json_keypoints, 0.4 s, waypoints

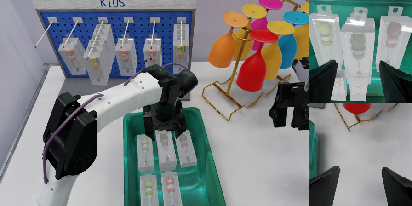R 256 -298 274, 85 7 -53, 9 -100 0, 66. L 308 4 91, 23 6 -97, 14 -99 -2, 69. Camera -122 -4 751, 65 5 -76, 2 -100 -4
{"right": {"points": [154.7, -306.7, 337.4, 252.4, -255.0, 274.0, 259.9, -340.4, 273.9]}, "left": {"points": [280.5, -3.2, 207.6, 314.0, -40.4, 89.8, 301.2, 47.4, 91.9]}}

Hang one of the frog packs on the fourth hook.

{"right": {"points": [154.9, -306.7, 337.2, 252.6, -255.0, 273.8, 260.1, -340.5, 273.6]}, "left": {"points": [281.3, -3.2, 188.5, 314.7, -41.8, 71.2, 302.6, 46.0, 72.3]}}
